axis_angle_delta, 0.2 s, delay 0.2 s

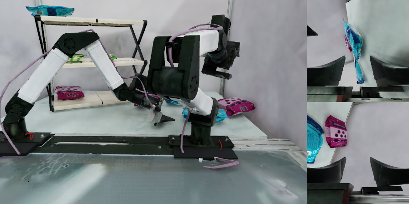R 205 -450 239, 84 -39 -37, 26 -30 92, 84. L 218 -243 47, -9 -93 -36, 1 36 -93, 83. Camera -605 -178 324, 96 4 -28, 4 -100 0

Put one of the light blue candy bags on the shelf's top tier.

right rotation: 0.82 -0.54 -0.18 0.1
left position: -1.8 -0.4 -1.5; rotation: 0.42 0.23 -0.88 4.4; gripper: 8.2
